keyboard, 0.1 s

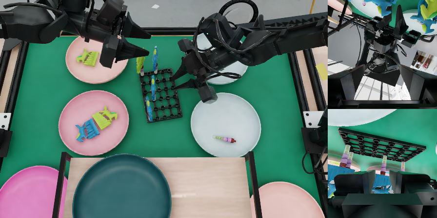R 37 681 370, -79 57 -21, 34 13 -93, 24. L -43 531 394, 94 31 -14, 3 35 94, 67. Camera 749, 0 92 39, 100 0 0

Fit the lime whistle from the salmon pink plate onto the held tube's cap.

R> d2 w2 i1 q2 l1 L> a5 f3 w2 k3 q2 j2
